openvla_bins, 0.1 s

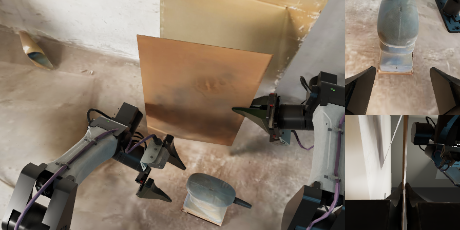R 150 -14 860, -90 -3 43, -20 91 -37, 3. L 6 164 925, 89 45 5, -38 80 -46, 86. Camera 1029, 0 -42 -91

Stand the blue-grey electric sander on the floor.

128 128 128 128 128 128 0 131 130 129 128 131 127 255
